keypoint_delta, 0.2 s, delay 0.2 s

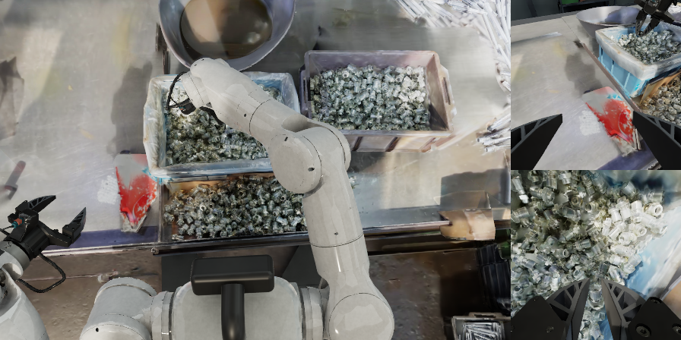R -127 1014 533, -10 95 29, -45 -31 84, 14. L -451 941 224, 29 58 76, 93 2 -37, 90. Camera 1169, -1 95 32, 100 1 0

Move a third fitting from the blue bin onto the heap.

R504499491493497505506507482
